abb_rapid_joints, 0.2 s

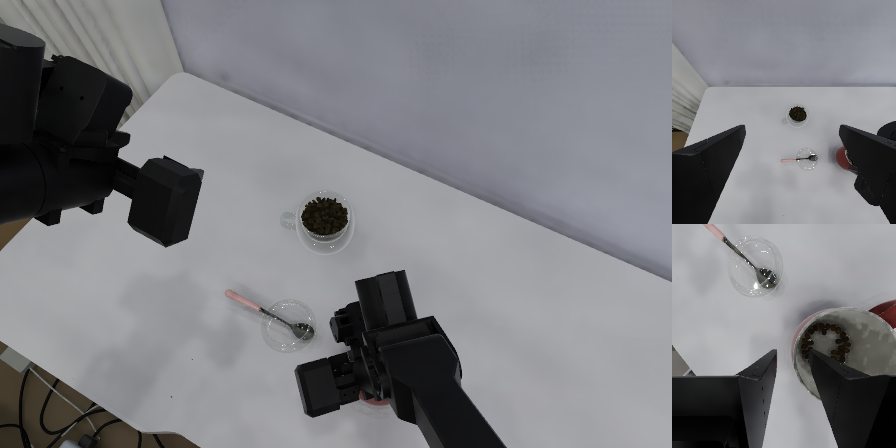R joints 43 139 93 -27 -11 -2, 346 66 90, 8 34 -94, 73 -66 -17, 29. L joints 0 70 73 -45 1 0, 350 294 415, 75 -2 -67, -1 -100 2, 86. Camera 162 -6 823, 44 25 -86, 49 -87 0
T_ROB_R: MoveAbsJ [42.8,139.2,93.1,-26.6,-11.1,-1.9], vmax, fine, tool0;
T_ROB_R: g_MoveTo 29.0;
T_ROB_L: MoveAbsJ [-0.3,69.8,72.9,-44.6,1.1,-0.4], vmax, fine, tool0;
T_ROB_L: g_MoveTo 86.0;

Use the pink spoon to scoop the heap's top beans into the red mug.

T_ROB_R: MoveAbsJ [41.3,132.8,89.3,-29.4,-11.3,-2.5], vmax, fine, tool0;
T_ROB_R: g_MoveTo 28.8;
